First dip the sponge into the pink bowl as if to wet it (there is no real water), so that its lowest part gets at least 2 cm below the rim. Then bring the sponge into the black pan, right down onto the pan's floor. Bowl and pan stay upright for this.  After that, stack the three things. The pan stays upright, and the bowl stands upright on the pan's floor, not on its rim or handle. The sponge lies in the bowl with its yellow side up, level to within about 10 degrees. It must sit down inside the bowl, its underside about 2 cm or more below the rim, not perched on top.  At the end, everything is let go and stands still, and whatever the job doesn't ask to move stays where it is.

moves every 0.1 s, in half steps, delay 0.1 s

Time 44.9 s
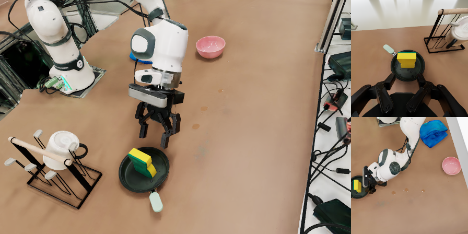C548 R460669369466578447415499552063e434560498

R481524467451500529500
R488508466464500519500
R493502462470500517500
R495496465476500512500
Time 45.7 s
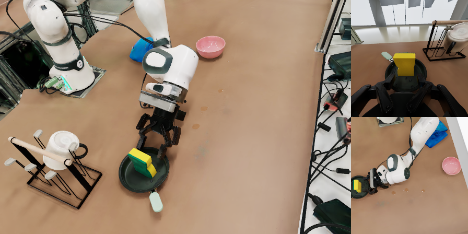C548 R456675363456555429415499552063e441586509

R496492483491500505500
R496492483491500505500
R499490486493500503500
R501490489
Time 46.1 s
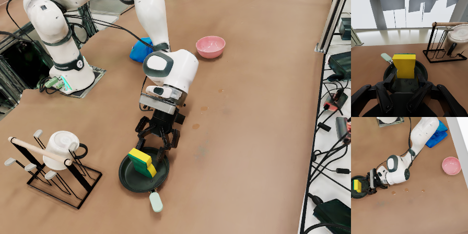C548 R455675361455551427415499552063e441590509

R504490492
R505490493
R505490496
R503492497
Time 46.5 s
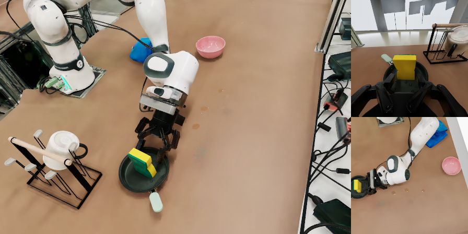C548 R455675360455549426414499552063e441591509

R500494497
R499494498
R499494498
R500494500
R500496500
R500496500
R500496500
R500496500
R500496500
R500496500
hold
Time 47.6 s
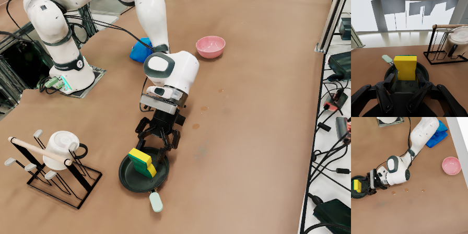C548 R455674360455549425414500552063e441591509

hold
hold
hold
hold
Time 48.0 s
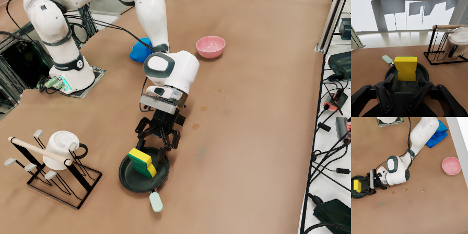C548 R455674360455549425414500552063e441591508

hold
R497502503
R497502503
R496502501
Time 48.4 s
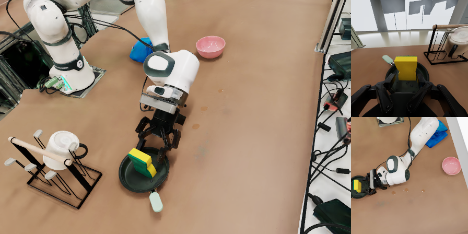C548 R456674360455549426415500552063e441590508

R497502503
R493502498501502502500
R492502493501504502500
R490502490
R491502489
R491502489
R494502489
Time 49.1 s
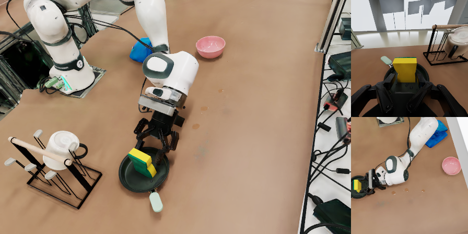C548 R454674358454549426415500553063e442590507

R496502488
R496502488
R496502485
R496502485
